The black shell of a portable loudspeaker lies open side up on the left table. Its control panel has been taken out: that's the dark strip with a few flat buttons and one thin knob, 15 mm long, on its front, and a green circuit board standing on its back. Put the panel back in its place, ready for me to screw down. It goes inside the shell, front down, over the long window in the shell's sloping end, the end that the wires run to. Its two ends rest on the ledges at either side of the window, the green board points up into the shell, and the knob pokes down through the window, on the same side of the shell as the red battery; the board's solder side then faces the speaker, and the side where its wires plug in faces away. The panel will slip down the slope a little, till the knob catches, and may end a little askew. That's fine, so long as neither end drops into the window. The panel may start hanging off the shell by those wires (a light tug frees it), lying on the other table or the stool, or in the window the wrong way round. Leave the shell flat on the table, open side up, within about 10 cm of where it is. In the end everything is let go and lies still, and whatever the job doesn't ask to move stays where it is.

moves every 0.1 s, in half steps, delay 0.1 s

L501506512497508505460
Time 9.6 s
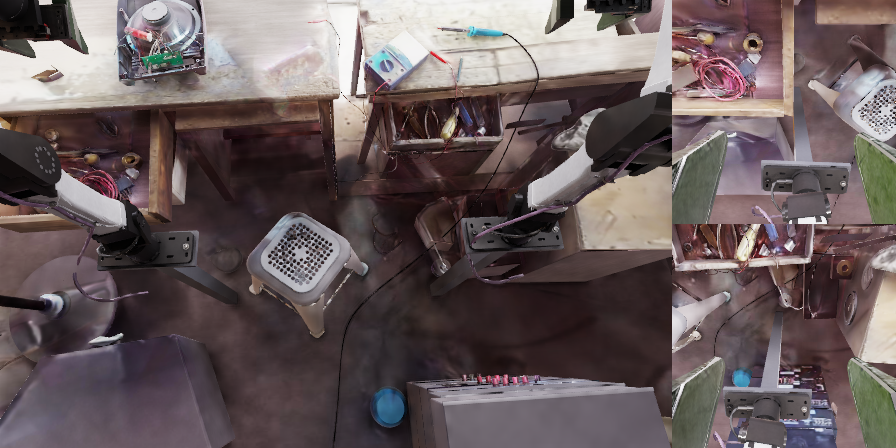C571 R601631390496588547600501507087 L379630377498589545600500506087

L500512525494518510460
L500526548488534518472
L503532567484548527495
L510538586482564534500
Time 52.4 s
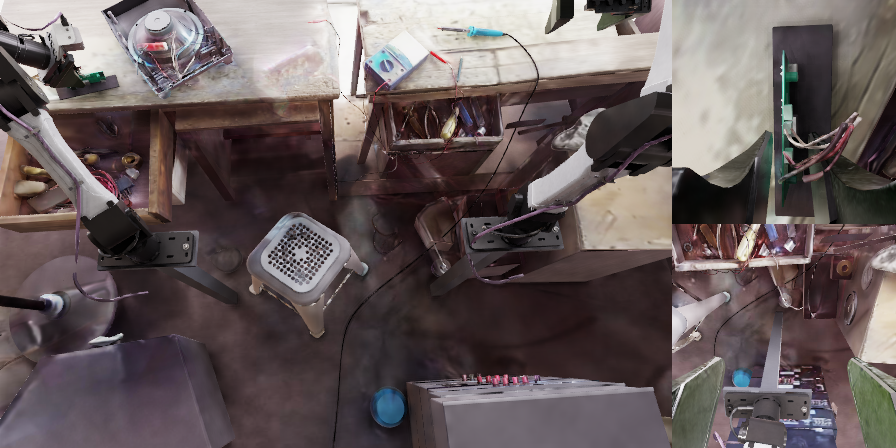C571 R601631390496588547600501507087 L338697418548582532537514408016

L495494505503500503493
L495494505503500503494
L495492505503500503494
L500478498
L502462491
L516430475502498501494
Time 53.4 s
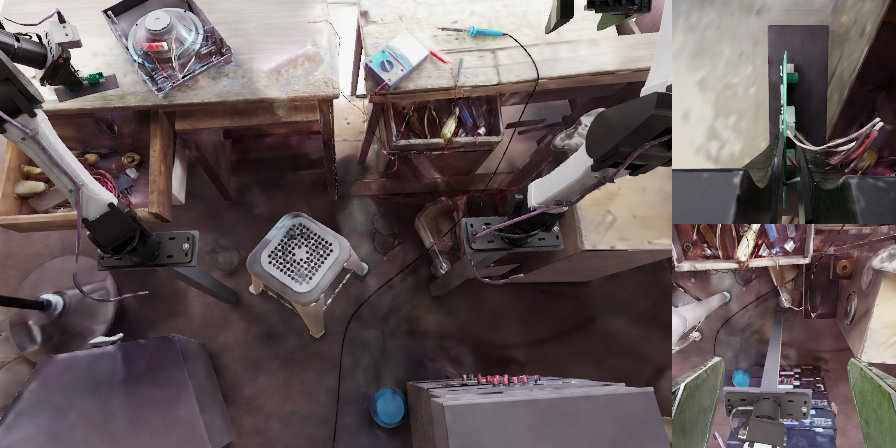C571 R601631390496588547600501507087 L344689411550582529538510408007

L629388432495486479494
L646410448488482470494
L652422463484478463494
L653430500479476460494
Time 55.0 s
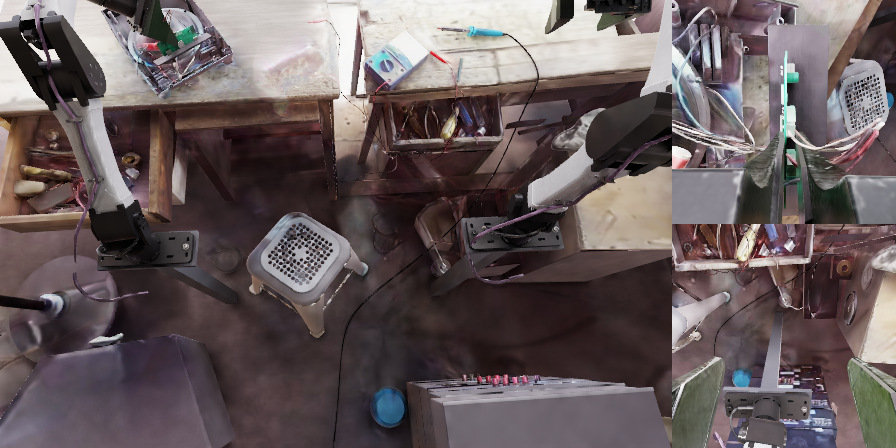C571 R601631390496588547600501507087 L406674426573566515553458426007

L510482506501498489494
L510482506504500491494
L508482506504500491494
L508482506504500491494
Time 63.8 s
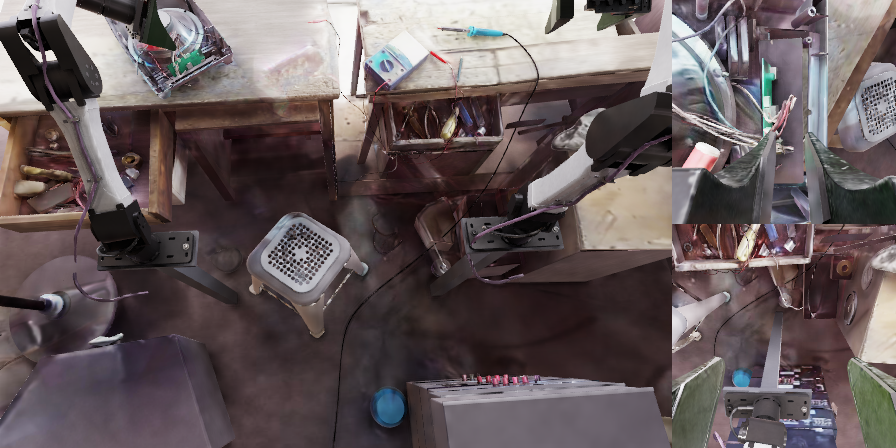C571 R601631390496588547600501507087 L401679428573565518553462424020

L506470492
L507482494
L505496495
L503500497
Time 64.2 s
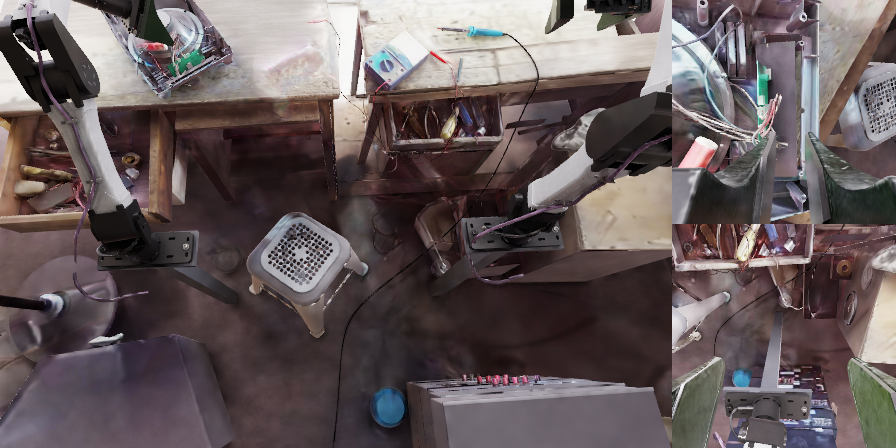C571 R601631390496588547600501507087 L401675428572566520553465423020

L503500497
L503498497
L503498497
L503498497
L504498499
L504498499
L504498499
L504498499
L504498499
L504498499
L504498499
L504498499
L504498499
L504498499
L504498499
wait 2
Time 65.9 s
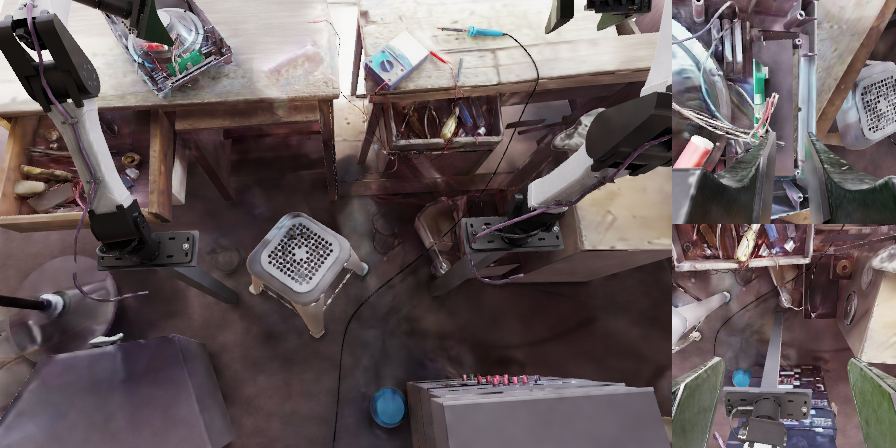C571 R601631390496588547600501507087 L402675427572567519554464424020

hold
hold
hold
hold
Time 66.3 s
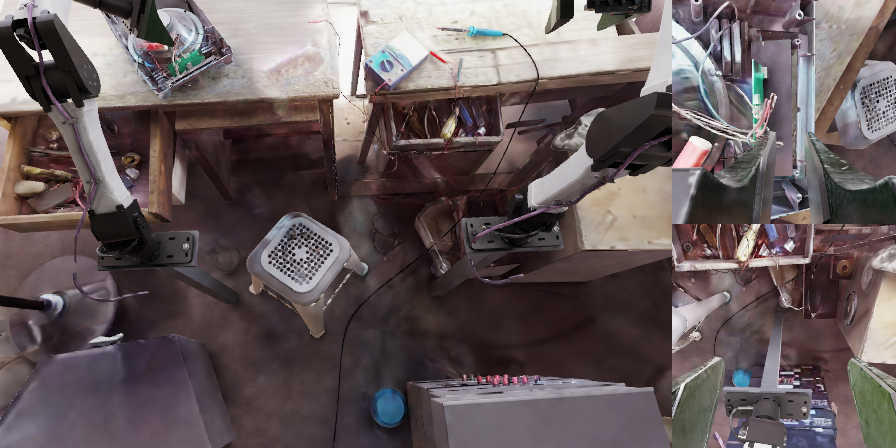C571 R601631390496588547600501507087 L402675427572567519554464424020

done
